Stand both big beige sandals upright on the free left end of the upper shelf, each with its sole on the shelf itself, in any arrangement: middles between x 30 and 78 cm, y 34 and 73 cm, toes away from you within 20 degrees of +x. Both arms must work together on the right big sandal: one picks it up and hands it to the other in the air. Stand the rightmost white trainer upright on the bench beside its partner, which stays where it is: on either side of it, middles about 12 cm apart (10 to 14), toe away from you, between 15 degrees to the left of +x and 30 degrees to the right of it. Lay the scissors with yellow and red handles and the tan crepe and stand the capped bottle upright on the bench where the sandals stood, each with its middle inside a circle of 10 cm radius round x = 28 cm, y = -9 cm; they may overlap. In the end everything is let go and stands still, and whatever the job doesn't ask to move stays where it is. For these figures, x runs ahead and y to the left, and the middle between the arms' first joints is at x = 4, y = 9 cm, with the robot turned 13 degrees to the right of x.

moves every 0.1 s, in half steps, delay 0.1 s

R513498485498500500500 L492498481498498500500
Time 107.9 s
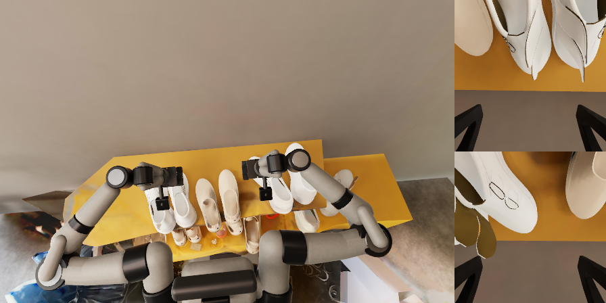C562 R525714339498595531400501491089e593674269 L440713331496595531401500489089e385674251

R525496468496500500500 L483494464496494500500
R551498442492502495500 L470492431490488499500
R567500422490502495500 L458494412486482499500
R593494404489504491500e424354348 L444486388484478501500e603350361
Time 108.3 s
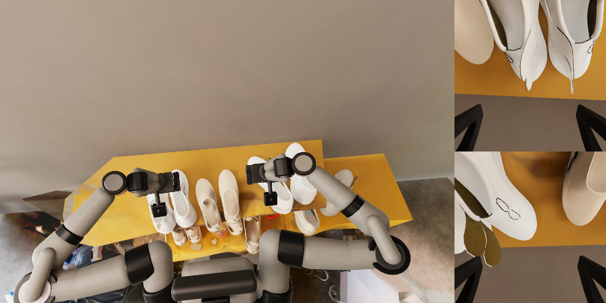C562 R530714331494596526401496491089e591660258 L437713322499596527401503486089e389660240

R601480401491506491500e435416359 L437474380486478505500e591418366
R587482410492502495500 L440472390490480503500
R588492412490504495500 L443476394490482499500
R588512420488506497500 L431496403488476499500
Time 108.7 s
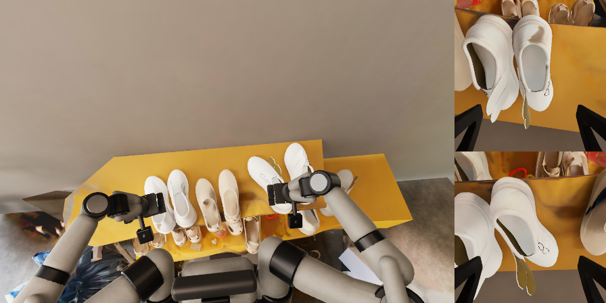C562 R550714308497599515400498493089e578642231 L425710295498599513405502469089e408641214

R587526428486506497500 L424512413488472499500
R578530443486506497500e505526464 L426516429490474499500e528510454
R567530450486506497500e510530475 L435516440490478497500e513516467
R553524467492502495500 L450514455492484499500
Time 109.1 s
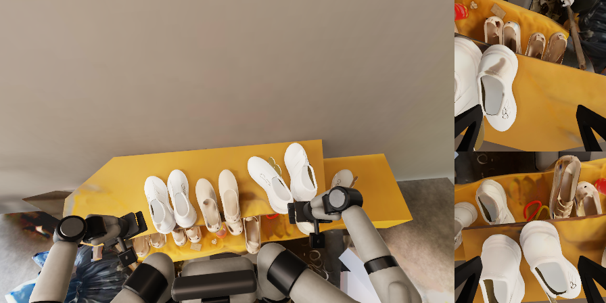C562 R564720295498600504400498498089e576643222 L413713281501600504412503453089e418639204

R541518474494502497500 L459510464494488499500
R528512482 L470506473496490500500
R519510488496500498500 L478504482498494500500
R508502497 L491502491e495512491
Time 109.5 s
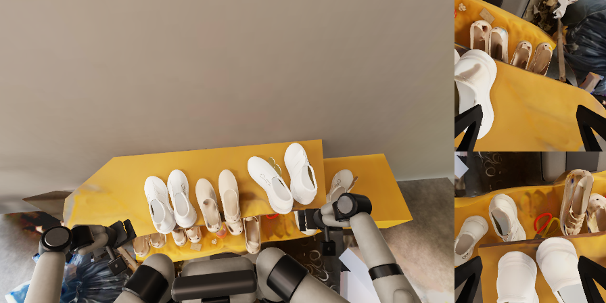C562 R572724289499600500400499500089e577646220 L405715274501600500416501445089e419640201

R504500498 L496502496e493512493
R504500500
hold
hold
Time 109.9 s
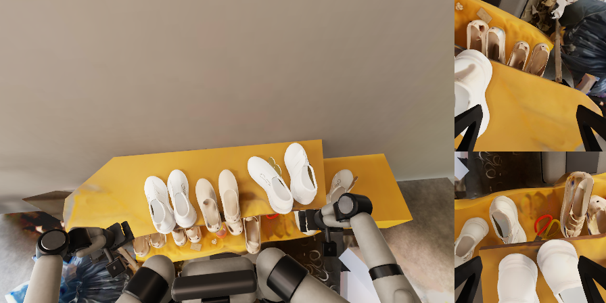C562 R572724289499600499400499500089e577646220 L404716273501600500417501445089e419641200

hold
hold
hold
hold
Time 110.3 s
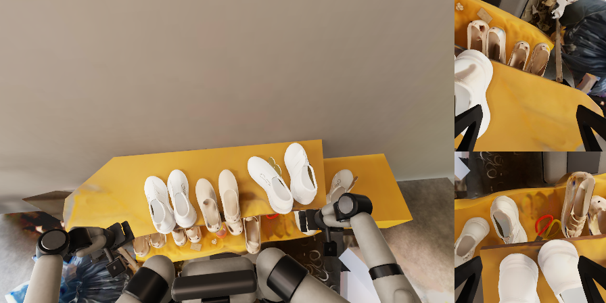C562 R573724289500600499400500500089e577647220 L405716273501600500416501445089e419641200

R516512505502504498500
R533522513502508498500
R558538525502516496500
R575548535505518492500
R589564534505522492495
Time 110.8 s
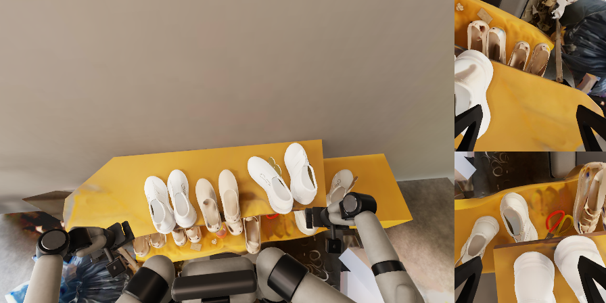C562 R582729293503600501400503507089e579648223 L405716273501600500416501445089e419641200

R595568537507522493495
R599570537507522493476
R597572537505522492479
R595574539505522494490
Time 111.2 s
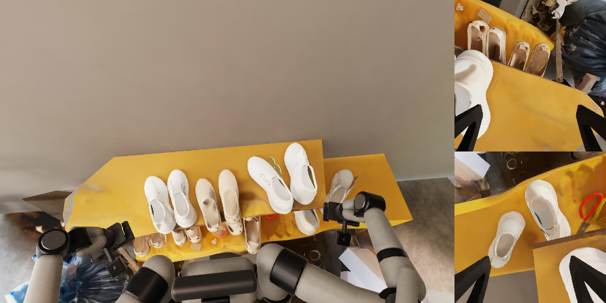C562 R602742301510599505403508524067e584651232 L405716273501600500416501445089e419641200

R593578539507522495500
R587584538507520493500
R583588540505520492500
R570596545505520492500
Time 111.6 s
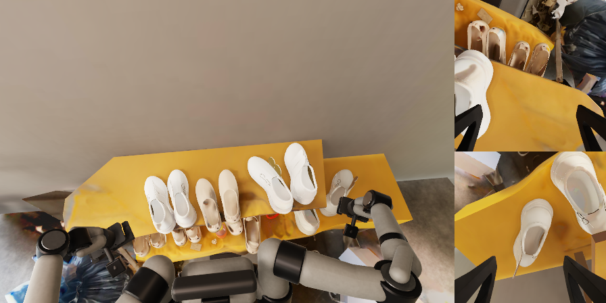C562 R625760309517598507410513541062e589660248 L405716273501600500416501445089e419641200

R562602550507520491500
R543606552505518488500
R532608549503518488500
R510596549503518490500
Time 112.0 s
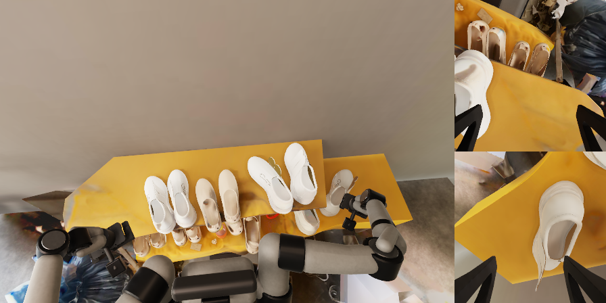C562 R636779320527596509417518553062e593673261 L405716273501600500416501445089e419641200

R498586544503516488500
R489564537503512490500
R485550533501510492500
R488532523501508494500
